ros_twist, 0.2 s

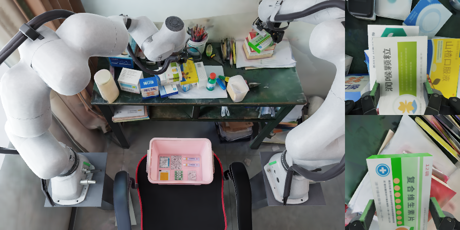R 639 -450 123, 0 1 -100, 78 63 0, 91. L 471 33 125, 20 4 -98, 18 -98 0, 70. Camera -264 27 1083, 44 0 -90, 0 -100 -1

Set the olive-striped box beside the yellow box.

right_twist: {linear: {x: -0.002, y: 0.001, z: 0.135}, angular: {x: 0.00, y: 0.00, z: 0.00}}
right_gripper: {position: 0.091}
left_twist: {linear: {x: 0.000, y: -0.002, z: 0.005}, angular: {x: 0.00, y: 0.00, z: 0.00}}
left_gripper: {position: 0.030}
